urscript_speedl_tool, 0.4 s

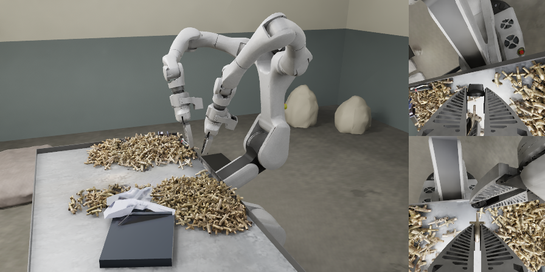R -62 667 1718, 21 96 -20, 21 -24 -95, 11. L 3 689 1717, -25 92 30, 0 30 -95, 36. Camera 804, 0 34 94, 100 0 0

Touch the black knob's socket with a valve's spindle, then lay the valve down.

speedl(in_tool([0.001, -0.001, -0.001, -0.01, 0.01, -0.01]), a=5) # right
rq_move(255) # right
speedl(in_tool([0.000, -0.002, 0.001, 0.00, 0.02, 0.01]), a=5) # left
rq_move(255) # left
